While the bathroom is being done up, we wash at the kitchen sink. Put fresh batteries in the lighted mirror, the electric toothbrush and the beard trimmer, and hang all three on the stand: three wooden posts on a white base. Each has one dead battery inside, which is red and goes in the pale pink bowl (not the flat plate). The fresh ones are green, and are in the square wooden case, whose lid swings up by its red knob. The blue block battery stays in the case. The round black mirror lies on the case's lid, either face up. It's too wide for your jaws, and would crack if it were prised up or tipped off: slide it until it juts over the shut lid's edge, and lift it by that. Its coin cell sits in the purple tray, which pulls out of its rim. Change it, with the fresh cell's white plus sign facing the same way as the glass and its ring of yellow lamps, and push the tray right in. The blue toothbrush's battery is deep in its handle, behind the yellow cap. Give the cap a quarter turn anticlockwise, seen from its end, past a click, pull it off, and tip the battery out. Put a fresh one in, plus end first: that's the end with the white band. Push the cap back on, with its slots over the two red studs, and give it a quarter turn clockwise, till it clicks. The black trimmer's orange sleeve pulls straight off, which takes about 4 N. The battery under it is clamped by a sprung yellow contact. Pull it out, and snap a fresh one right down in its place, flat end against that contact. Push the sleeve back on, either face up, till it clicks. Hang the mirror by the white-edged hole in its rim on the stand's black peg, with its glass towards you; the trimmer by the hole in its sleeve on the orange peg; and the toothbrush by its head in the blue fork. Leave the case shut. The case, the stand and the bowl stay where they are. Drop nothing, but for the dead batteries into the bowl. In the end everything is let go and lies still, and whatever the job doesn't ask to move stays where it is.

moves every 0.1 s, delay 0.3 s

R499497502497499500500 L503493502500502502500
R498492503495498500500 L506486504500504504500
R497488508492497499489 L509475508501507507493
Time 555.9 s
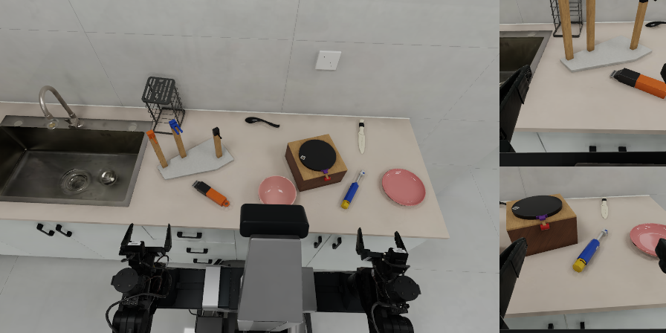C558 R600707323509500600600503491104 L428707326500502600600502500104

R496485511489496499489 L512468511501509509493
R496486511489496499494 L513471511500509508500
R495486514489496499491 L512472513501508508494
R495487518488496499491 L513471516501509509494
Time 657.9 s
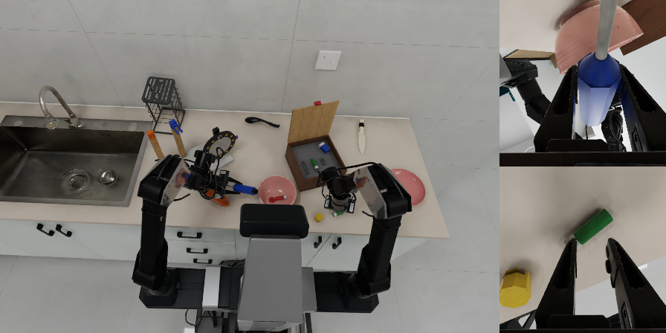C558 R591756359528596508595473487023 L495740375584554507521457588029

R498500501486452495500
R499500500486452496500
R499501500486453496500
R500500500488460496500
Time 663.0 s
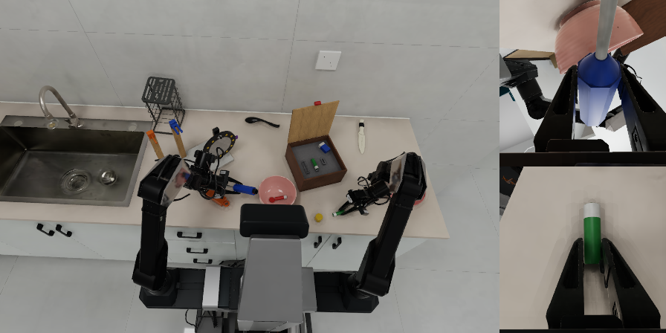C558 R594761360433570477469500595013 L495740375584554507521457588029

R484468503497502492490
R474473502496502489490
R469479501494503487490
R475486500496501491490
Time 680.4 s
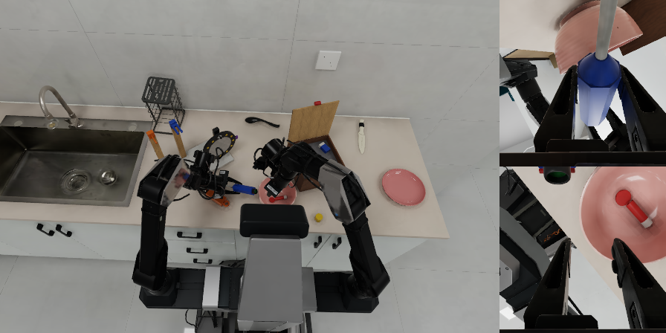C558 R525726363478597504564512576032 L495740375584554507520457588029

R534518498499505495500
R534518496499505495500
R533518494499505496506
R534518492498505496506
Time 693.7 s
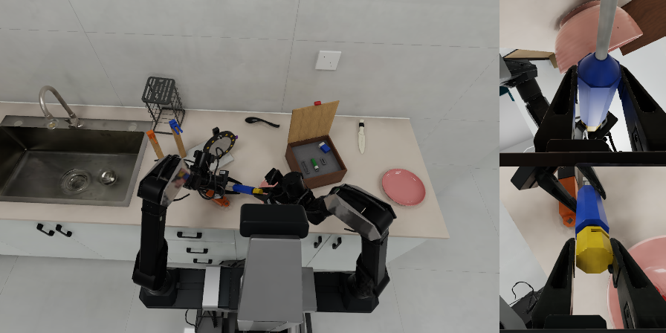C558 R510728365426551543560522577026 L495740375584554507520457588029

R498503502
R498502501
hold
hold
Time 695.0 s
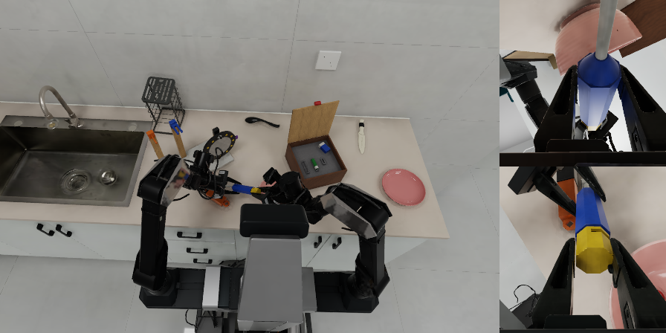C558 R508729366426551544562527573026 L494741375584554507520458588029

R500500500475517514490
R500500500475517514490
R500500500475516514490
R500500500475517514490
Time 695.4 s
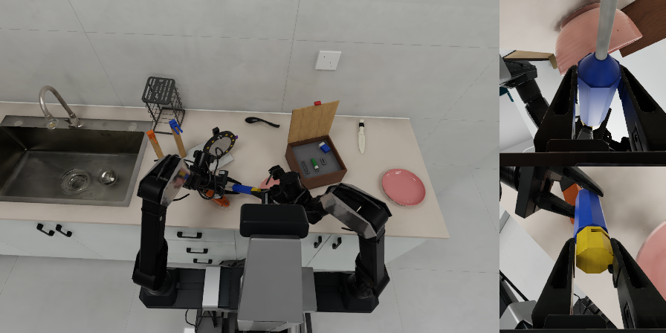C558 R508729366426551543567560543026 L494741375584554507520458588029

R501501501475517514490
R501501500475517514490
R501501501475517514490
R501501501477516513490
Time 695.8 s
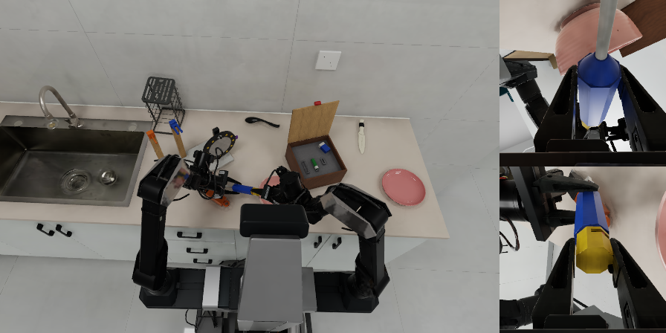C558 R508729366426551543557582499026 L494741375584554507520458588029

R501501501478515512490
R502501500484511509490
R502502500491507505490
R501502500496503502490
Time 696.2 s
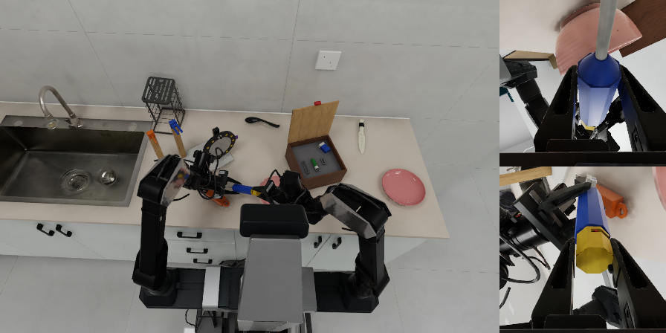C558 R508729366426551543534584458026 L494741375584554507520458588029

R501502500
R501502501
R501502501
R501502501
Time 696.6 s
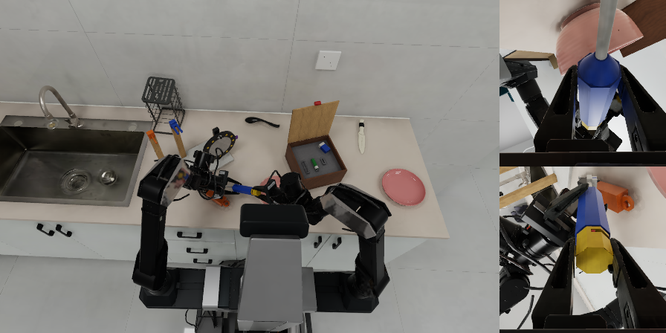C558 R508729366426551543527583451026 L494741375584554507520458588029

R501501501
R501501501
R501501500499500500515
R501501500499500500515
R500501500500500500512
R500498499 L496503505
R500498499 L496503504
R501498500 L497502503
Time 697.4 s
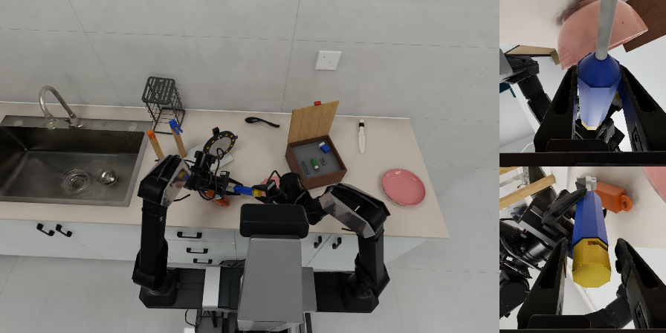C558 R508730366426551543527582449039 L496740374585553505521458588029

L498502502
R504496499 L499501502
R507494497
R512492494
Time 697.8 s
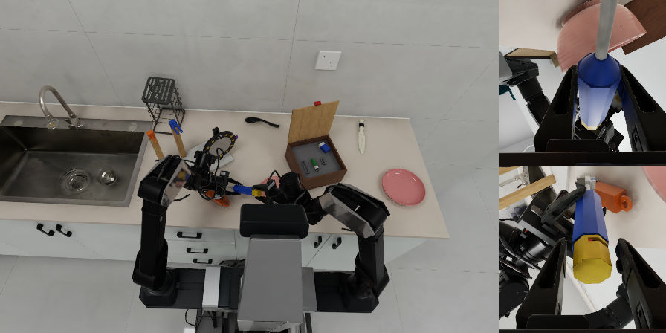C558 R508729366426551543527582449039 L495740374584554506521458588029

R515491492
R513492493 L495500503502500502490
R510494495 L490499507505499503490
R503499498501499498500 L479499514509498507490
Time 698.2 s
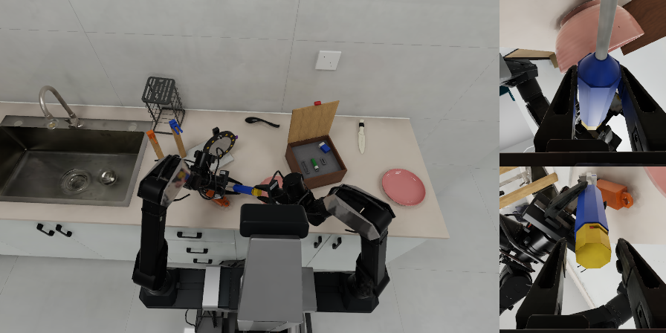C558 R511727364425551543527582450039 L495740375584554507520457588029

R497503501503497496500 L471498518512498510490
R490506504507494493500 L471497518513497511490
R486508507510492491500 L476497517514498512490
R483510508510491489500 L484498513514499513490
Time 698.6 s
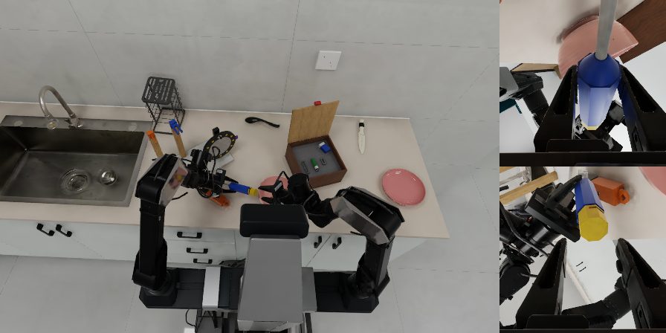C558 R513725363426551543529583452039 L488742379578561514524450583029

R482511508511491489500 L490499510513499513490
R482511508511490489500 L492498510513500513490
R482513506511490489500 L492497509513501513490
R482512507511490489506 L490496509513500514490
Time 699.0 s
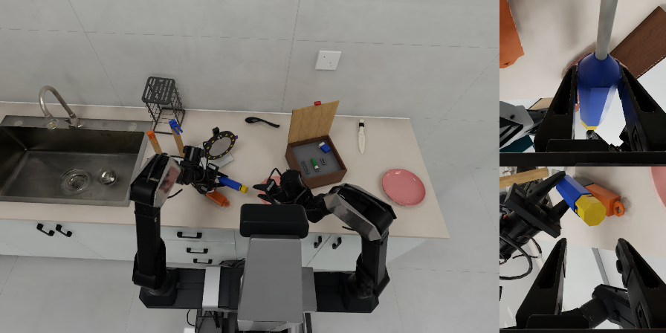C558 R507728366428555543546584470039 L479742386565570529532440573029

R482513505511489489506 L489495509513500514490
R483513505511489489500 L490493508512500514490
R483514505510490489500 L489493508512499514490
R483513505510490489500 L489491508512499515490
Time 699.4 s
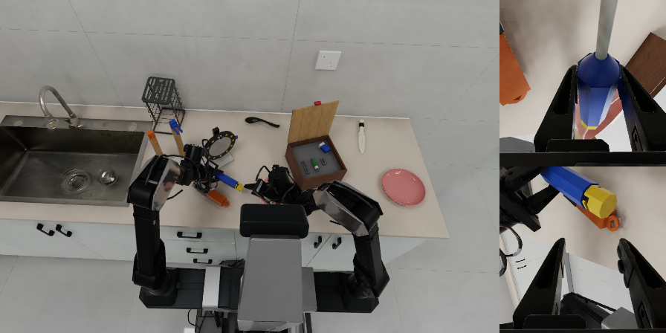C558 R501731369430559541561579492044 L474741391550575543545435561029

R483513504511489489500 L488490508511499515490
R483514503511488489500 L488488507511499515490
R484515502510488489500 L487486507511499515490
R484514502510489489505 L486485506510499516490
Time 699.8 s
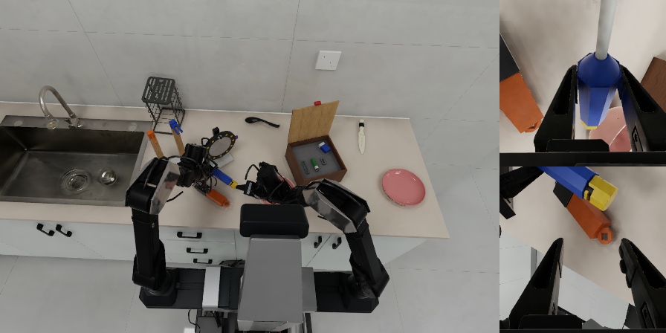C558 R495735371433562541572568514044 L468739395532577556558438552029

R484514502510489490505 L486485506510498516490
R484514501510488490500 L486483505510498516490
R485515501510488489500 L486482504510498516490
R486516501510488489500 L485481502509497516490
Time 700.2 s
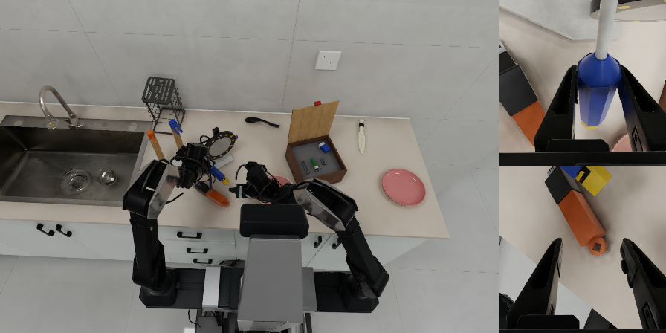C558 R488740373436566540577553537048 L461734398512573567571446546029

R486515500510488489500 L485480501508496516490
R486516499509488489500 L485480503508496516490
R486515498509487490500 L486480505508496516490
R487516498509487490505 L487485509507495516490
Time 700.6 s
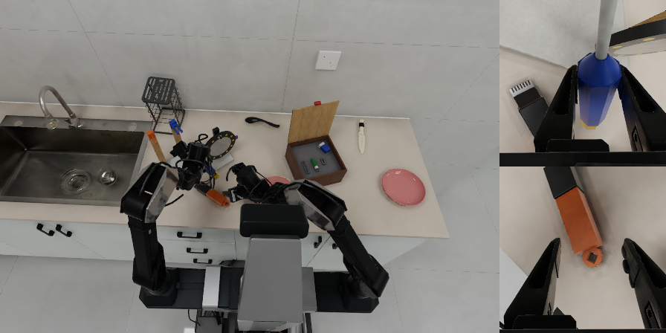C558 R483744373440569539575534557049 L454727400491565576580460544029

R488516498509488489505 L488490512505494517490
R492511499505493493500 L495495510503497510490
R493510498504494495500 L497499508502497508490
R494509499506492494500 L494496509502496511490
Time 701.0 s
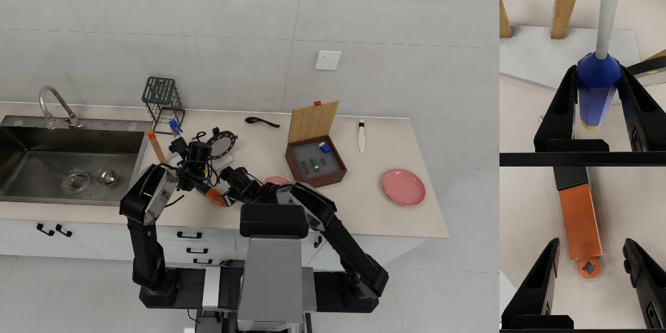C558 R478749373443573538567514573053 L447721403471553580585476547029

R494510498505492494500 L494494510503496511490
R495508497503495496500 L496496508502496509490
R497506498502497497500 L497497506501497507490
R498504499502498498500 L497497506501497507490
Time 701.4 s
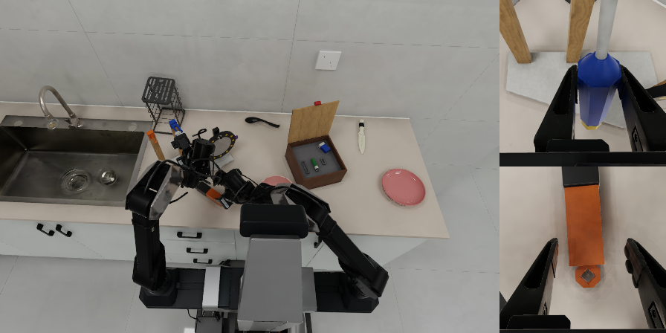C558 R476752373444574538560505580053 L444720407460546579585487551029

R498504499502498498500 L496497505501497507490
R499504499 L499498504501498504490
R499503499 L499498503501498504490
R500502500 L498497504501497505490
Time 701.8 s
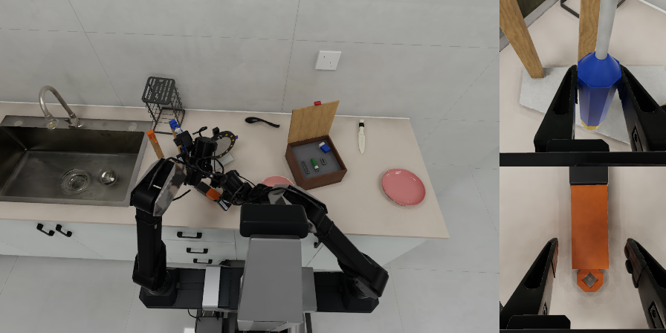C558 R475753373445574538558501582053 L442719409451541577583496555029

L500497503501498503490
L502499501
hold
hold
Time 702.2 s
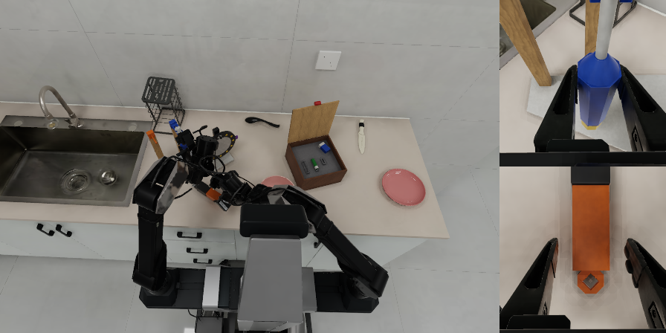C558 R474753373445574538557501582053 L441718410447538576582499558029

hold
hold
hold
hold
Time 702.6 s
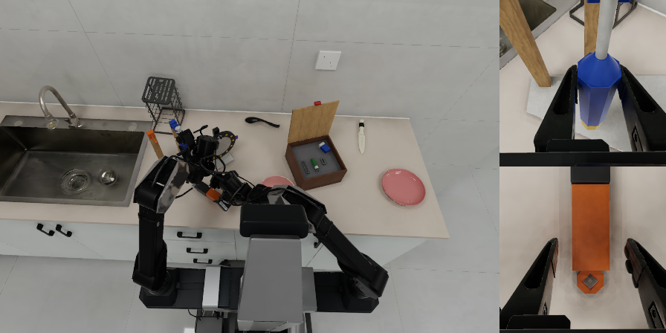C558 R475754373445575538557500582053 L441718410447538576582499558029

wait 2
R497503501 L499500501
R495507502
R491513504499499500500 L498500502
R489518506 L498501503
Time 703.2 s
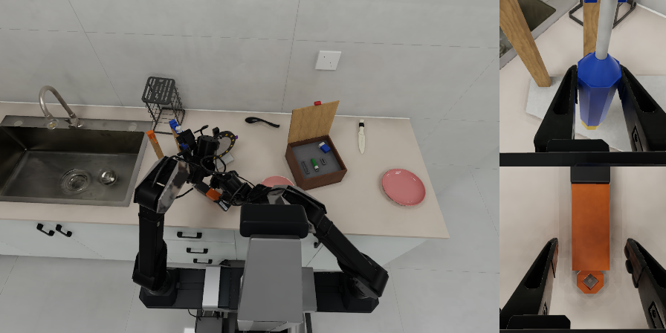C558 R474754373445574538557500582053 L441718410447538576582500557029

R489518507 L497501505
R491517507 L496500506
R494512505 L495500508
R496508503 L494499509
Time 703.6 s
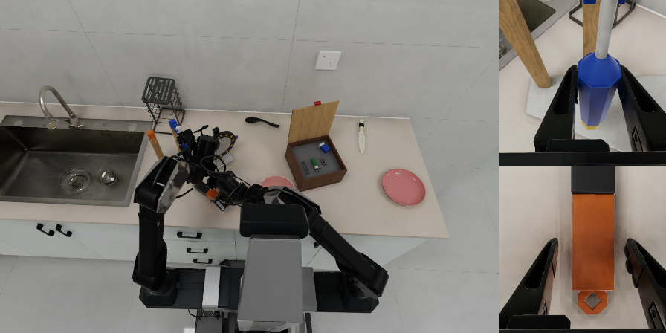C558 R470759375445575538557500582053 L441718410447537576582500557029

R498504501 L492499511
L491499512
R500500500500500500460 L491500513
R500499501500500500460 L491502513
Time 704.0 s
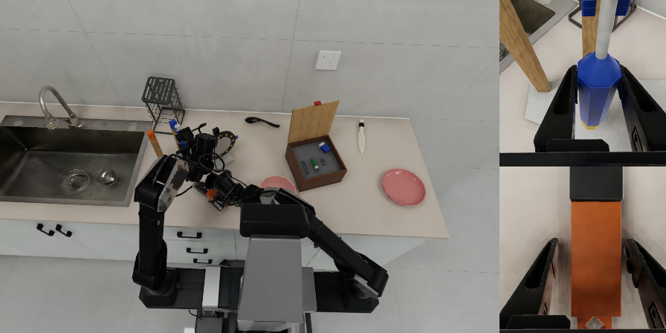C558 R468762376445575537557500582053 L439718413447538576582500557029

R500499501500500500460 L493507509
R500499501500500500467 L495510506
R500496500500500500467 L498513503
R500493500500500500467 L498514501
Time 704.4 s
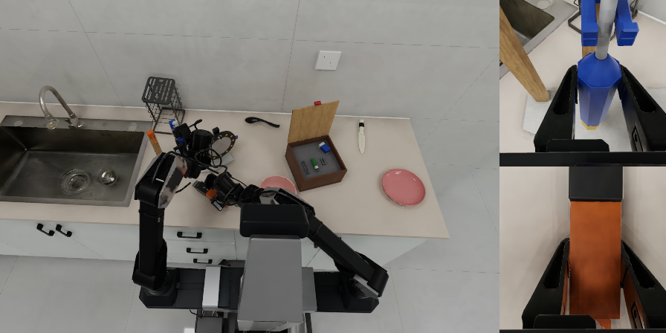C558 R468762376445575537557500582034 L437719417447537576582499558029

R502487498 L498512500
R505482497 L498509500
R503483499 L498505500
R502482499 L498503500
